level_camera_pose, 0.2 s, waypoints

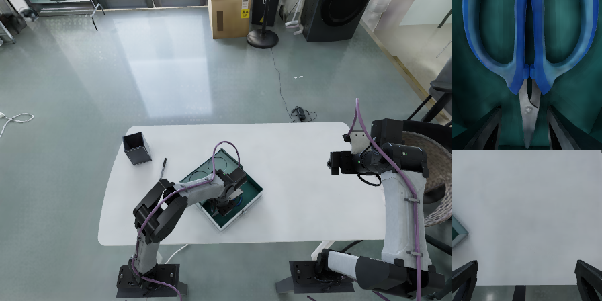R 378 631 372, -2 88 47, 100 1 1, 90. L -26 914 331, -6 100 3, 68 6 -73, 40. Camera 935, 0 83 56, 100 1 0
R594658343498588547600501501090 L494728333494600503568506427040

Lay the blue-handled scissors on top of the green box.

L494730333495600503568506426040
